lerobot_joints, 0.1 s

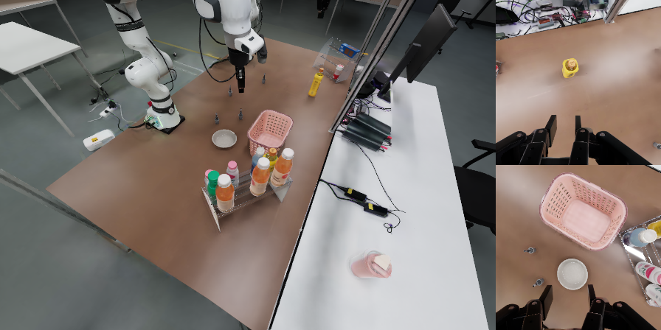R joints -3 -9 -1 -110 11 99 -38, 506 -504 433, -1 19 -98, 55 -82 -16, 49. L joints -8 -2 0 -96 -11 104 12, 594 424 492, 17 -20 -97, -28 -95 14, 28. Camera 844 -1156 876, -22 55 -81, 88 46 7
{"right_j1.pos": -2.6, "right_j2.pos": -9.4, "right_j3.pos": -1.1, "right_j4.pos": -109.6, "right_j5.pos": 10.6, "right_j6.pos": 99.2, "right_j7.pos": -38.2, "right_grip.pos": 56, "left_j1.pos": -7.5, "left_j2.pos": -2.2, "left_j3.pos": -0.3, "left_j4.pos": -95.6, "left_j5.pos": -10.9, "left_j6.pos": 104.5, "left_j7.pos": 11.8, "left_grip.pos": 32}

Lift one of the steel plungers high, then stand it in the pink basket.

{"right_j1.pos": -0.5, "right_j2.pos": -17.2, "right_j3.pos": -3.7, "right_j4.pos": -126.7, "right_j5.pos": 17.0, "right_j6.pos": 106.9, "right_j7.pos": -60.7, "right_grip.pos": 57, "left_j1.pos": -11.6, "left_j2.pos": -9.6, "left_j3.pos": -2.3, "left_j4.pos": -112.3, "left_j5.pos": -21.3, "left_j6.pos": 119.6, "left_j7.pos": 27.0, "left_grip.pos": 32}
